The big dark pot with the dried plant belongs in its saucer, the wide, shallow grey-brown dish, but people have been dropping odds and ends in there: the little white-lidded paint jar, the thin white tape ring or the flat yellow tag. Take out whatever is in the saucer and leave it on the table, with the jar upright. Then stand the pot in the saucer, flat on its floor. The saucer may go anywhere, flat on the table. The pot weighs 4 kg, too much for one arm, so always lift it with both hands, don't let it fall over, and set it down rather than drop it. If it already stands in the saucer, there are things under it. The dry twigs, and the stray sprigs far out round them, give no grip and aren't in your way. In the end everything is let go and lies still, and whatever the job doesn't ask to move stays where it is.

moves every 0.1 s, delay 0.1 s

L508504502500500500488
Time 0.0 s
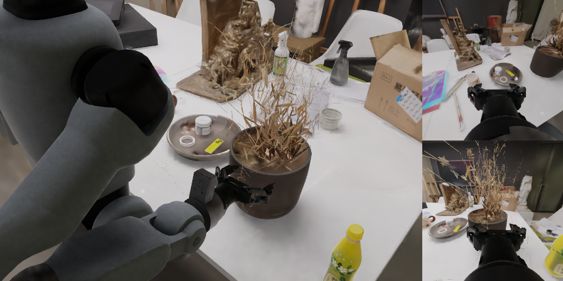C536 R533648420560522577579500438102e431603298 L435654521572559536544500410102e324606422

L517507504499499501488
L530512507498498502492
L539515509e504522547
L548518510498499501500e506522561
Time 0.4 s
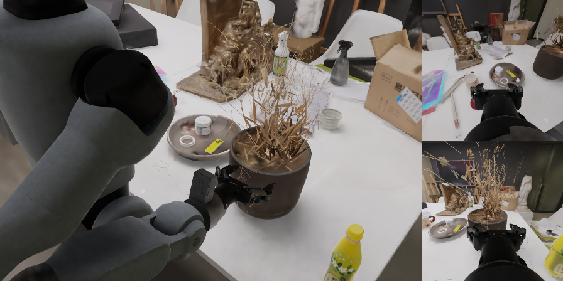C536 R533648420560522577579500438102e431603298 L444657524571560537546500411091e327613431

L549524510497498503500
L552522511498498503500
L550525510498499504500e520502589
L546527511498499504500e531507573
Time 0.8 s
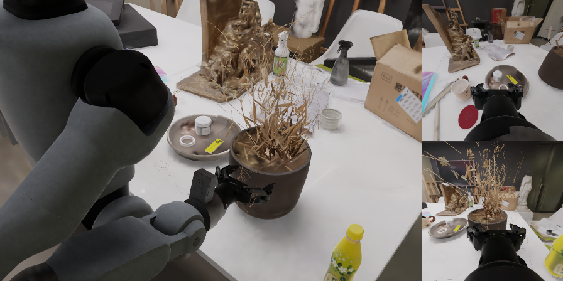C536 R533648420560522577579500438102e431603298 L465665528568563538550499413091e331619461

L543526512498498503500
L535525511498498503500
L526525509498498503500e529511525
L514521507
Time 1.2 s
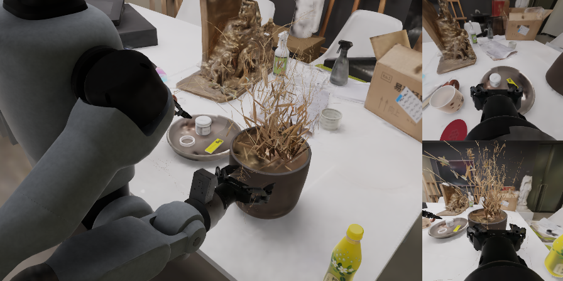C536 R533648420560522577579500438102e431603298 L482675533564567537552498415091e344624482

L507515505
L503508503e504497509
L502503501e502495509
L500499502
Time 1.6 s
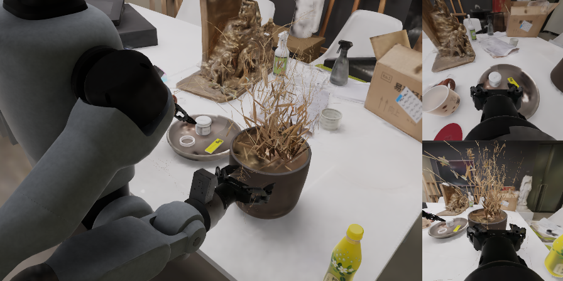C536 R533648420560522577579500438102e431603298 L484681534563568537552498415091e348625486

hold
hold
L504502502
L506505503
L510510506e510496516
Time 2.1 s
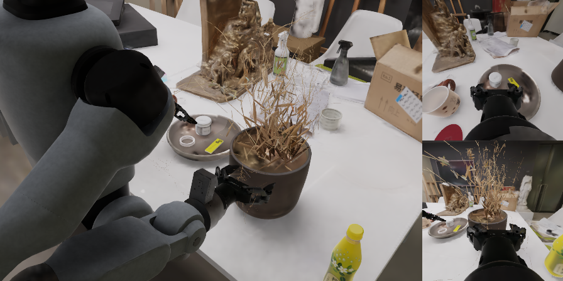C536 R533648420560522577579500438102e431603298 L485681534563568537552499415091e349624488

L512514507e513495521
L513518511
L515520510
L515518509e518501515
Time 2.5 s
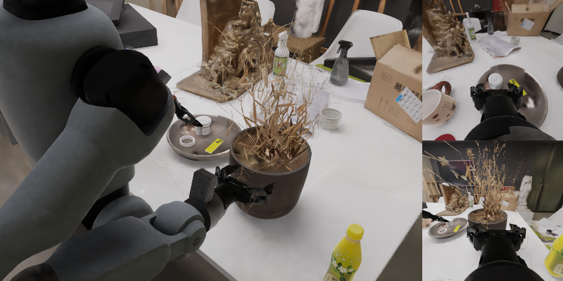C536 R533648420560522577579500438102e431603298 L491687537563568537552499415091e354624493

L513516509e516496518
L509513509
L507510506
L504505502
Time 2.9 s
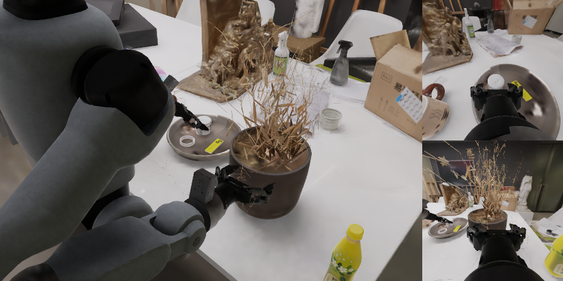C536 R533648420560522577579500438102e431603298 L496692540563568537553499415091e359624497

L501501502e503496507
L501500500500500500460e502495507
L500500502500500501460
L501500500500500500467
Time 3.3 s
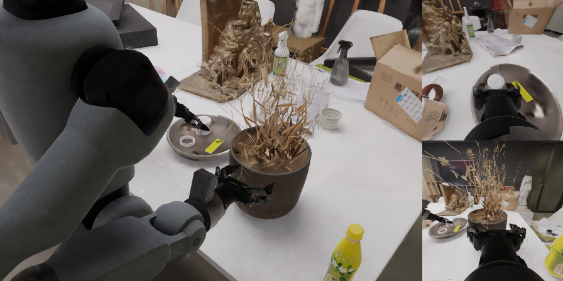C536 R533648420560522577579500438102e431603298 L496693541563568537553498415070e360624498

L500500500500500500486
L499501500500500501487
L500501499500500500487
L500492499
L500483500
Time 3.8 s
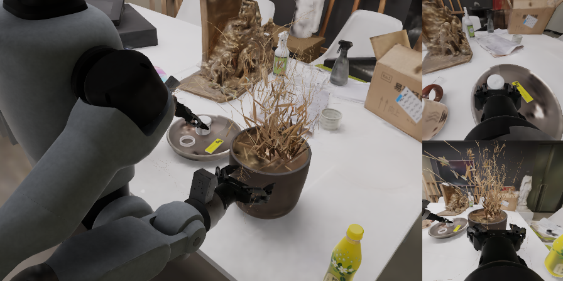C536 R533648420560522577579500438102e431603298 L496693541562569537553498415061e360623499

L501472501
L501467501e498481518
L502468500e499478521
L504471502
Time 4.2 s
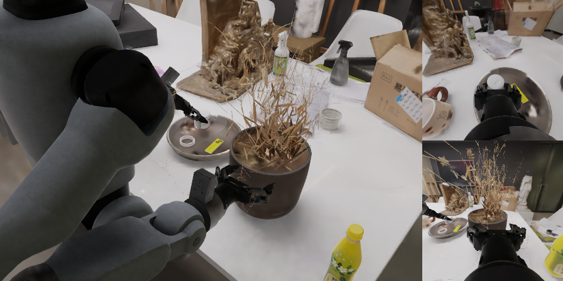C536 R533648420560522577579500438102e431603298 L495684541562569537553498415061e359619502

L504484499
L502493500e501495505
L500498501e501495505
L501497501
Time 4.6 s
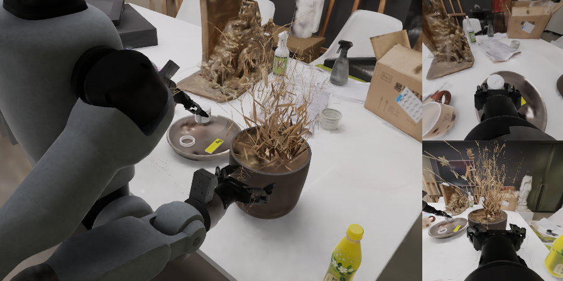C536 R533648420560522577579500438102e431603298 L496679541562569537553498415061e359616505

L502496501
L502496501
L502497502
L501498501
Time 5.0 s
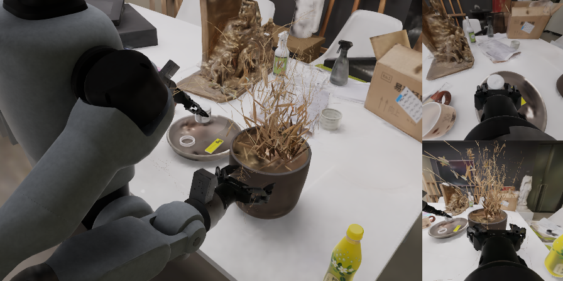C536 R533648420560522577579500438102e431603298 L496679540562569537552498415061e359615505

hold
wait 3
L504500507500499501490
L509501515500497500490
L515502527500496500490
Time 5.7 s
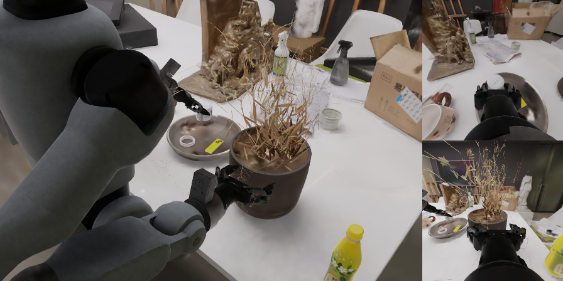C536 R533648420560522577579500438102e431603298 L498678543562568538554498416061e361616506

L519505534499495501490e527500515
L524504543500494501490e535498518
L526503549501493501490
L525507547500493501490
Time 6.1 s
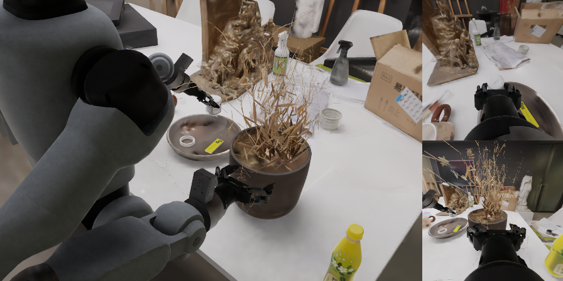C536 R533648420560522577579500438102e431603298 L507678557560568543560498420060e372617511

L523511544500494502490
L516519535499495502490e531497510
L512525526499496501490e525494509
L505530516
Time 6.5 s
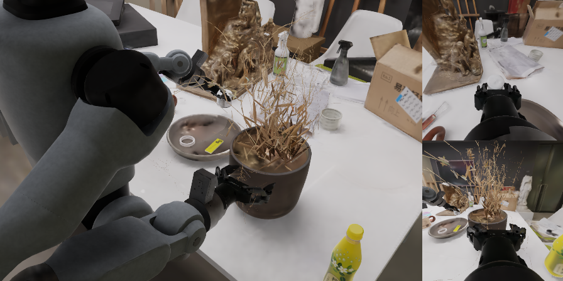C536 R533648420560522577579500438102e431603298 L517682572556568547566498425060e387619513

L502532506
L499527502
L498521501
L498514500e503497503
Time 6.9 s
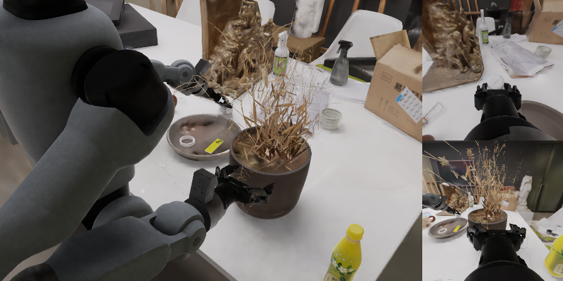C536 R533648420560522577579500438102e431603298 L518691576555568548567498426060e391620513

L499510498e502495505
L499503501
L498501502
L498501501500500501526
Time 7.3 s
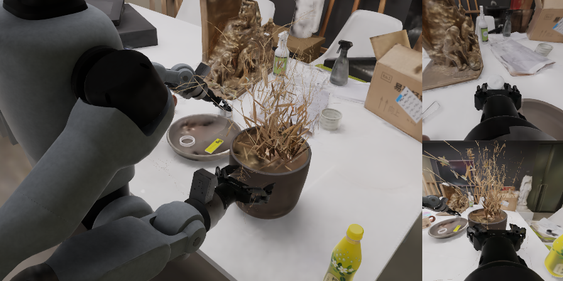C536 R533648420560522577579500438102e431603298 L518694575555569547567498425060e392619514

L499501500500500501526
L499502500500500500519
L499503499500500501505
L499503499
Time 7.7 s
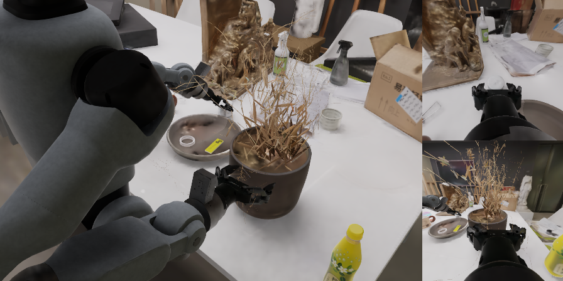C536 R533648420560522577579500438102e431603298 L518694576555568548567498426085e392619514

L499502499
L500502499
hold
hold
hold
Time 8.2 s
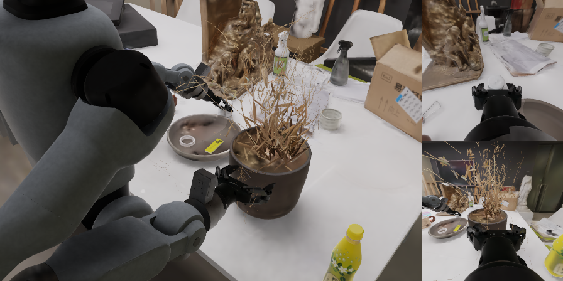C536 R533648420560522577579500438102e431603298 L518695576555569548567499426085e392619514

hold
L499493499
L499487499
L499475499
L499468499
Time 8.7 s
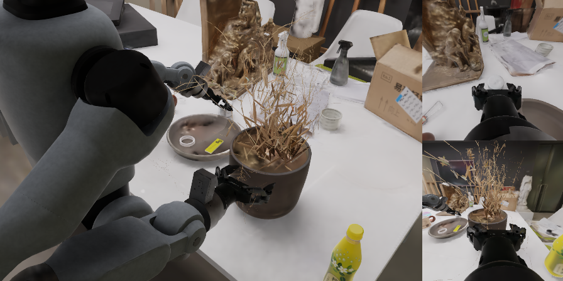C536 R533648420560522577579500438102e431603298 L517692575554569548567499426085e391618515

L497464495
L494465490500502499500e484481511
L486475479499504500500e475478510
L479482473499505501500
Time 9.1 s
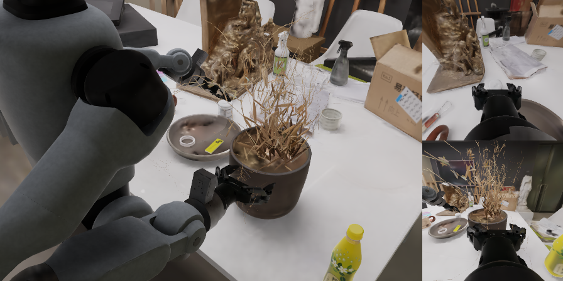C536 R533648420560522577579500438102e431603298 L514679572555569547566499425085e384612517

L472494460498507502493
L467501454498508503493
L465503452498509503495
L466502451498509502500
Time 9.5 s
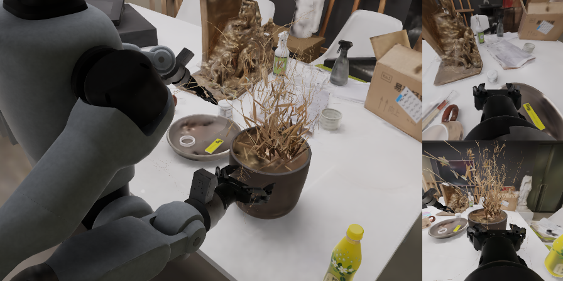C536 R533648420560522577579500438102e431603298 L501677558556573540559500419079e370605518

L465503452498508502500
L466502451498508502500
L466502451498508502500
L466502451498508502500
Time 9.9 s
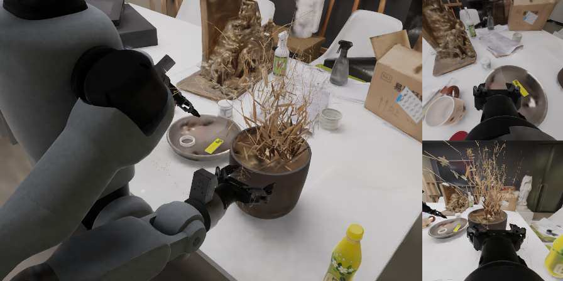C536 R533648420560522577579500438102e431603298 L486679540556576533549501413079e357595516

L471505456497508502500
L476508462497508502500
L485512475498507501500
L492516482498507501500
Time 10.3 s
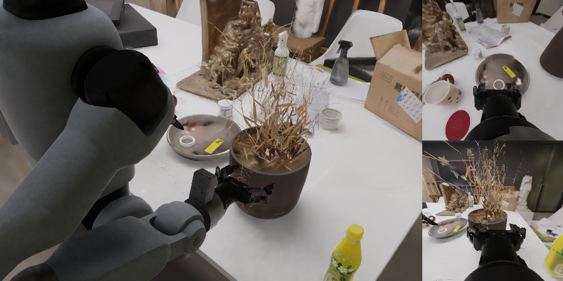C536 R533648420560522577579500438102e431603298 L475682524557579524539500408079e349586515

L499515493499505501500
L502514500499502501500
L502508501
L501502502
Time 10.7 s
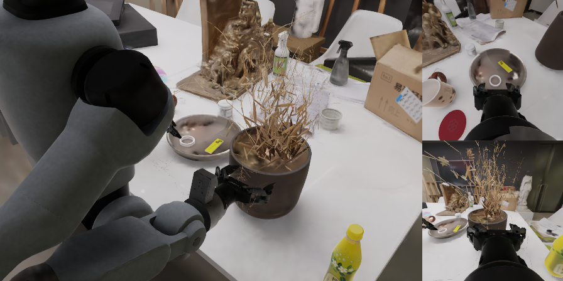C536 R533648420560522577579500438102e431603298 L474688521557580519533498406079e349587515

hold
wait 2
L502501501
L503504501
L504505501
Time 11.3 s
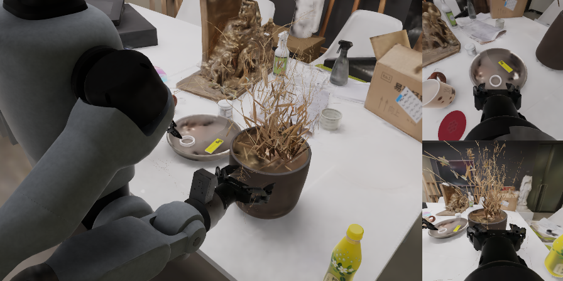C536 R533648420560522577579500438102e431603298 L475689521557580519533498406079e350588515

L503505501
L503505501
L503506501
L503506500
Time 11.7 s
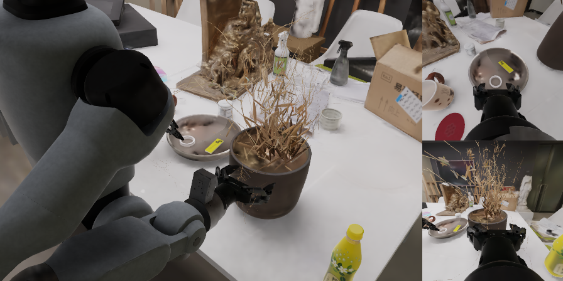C536 R533648420560522577579500438102e431603298 L476691522557580519533498406079e351590515

L502503501
L502503501
L503504501
L503505500
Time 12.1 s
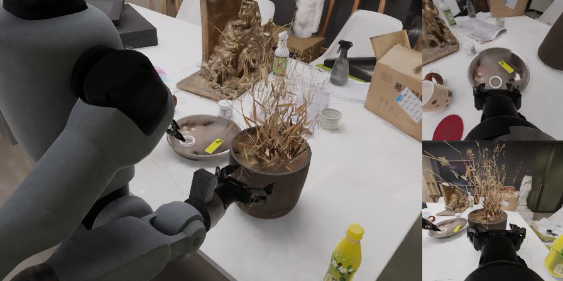C536 R533648420560522577579500438102e431603298 L477692522557580519533498406079e352592515

L503506501e506501504
L503506501e506500504
L504504502
L505504501
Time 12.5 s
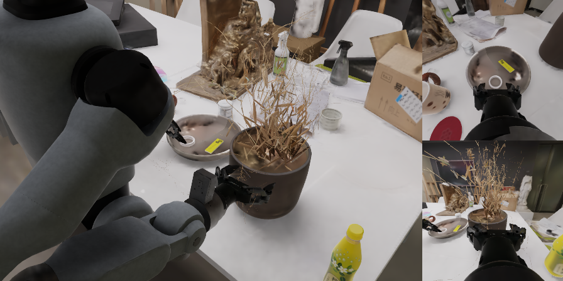C536 R533648420560522577579500438102e431603298 L478695522556581518533499405079e354593516

L504502502
L504501502
L505502503
L506503502
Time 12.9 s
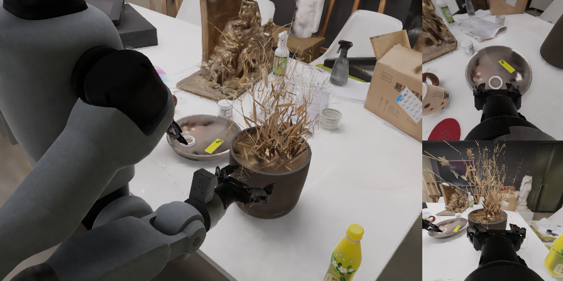C536 R533648420560522577579500438102e431603298 L480696522556580518533499406079e355594516

L505503502
L503502501
L501503500
L500504500
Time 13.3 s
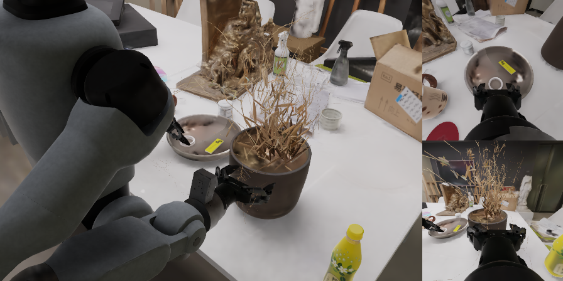C536 R533648420560522577579500438102e431603298 L481697523557580519533499406079e357596516

L500504500e504497503
L500504500e504497504
L500502502
L500503502
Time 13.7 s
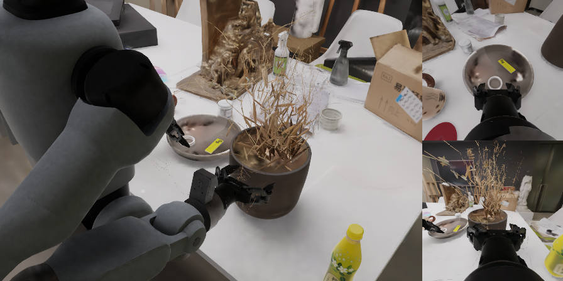C536 R533648420560522577579500438102e431603298 L481699522556581518533498405079e358596517

L501503501
L501503500
L501503500
L501504500
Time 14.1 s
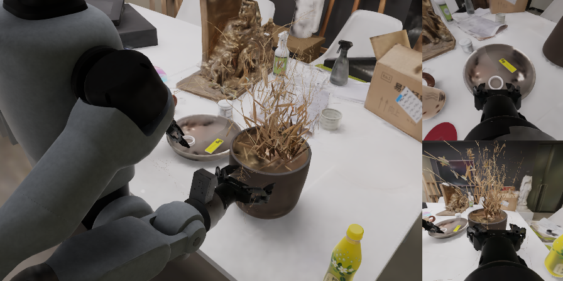C536 R533648420560522577579500438102e431603298 L481700523556580519533499406079e358596517

L501504499
L500505499
L500500500
L500500500
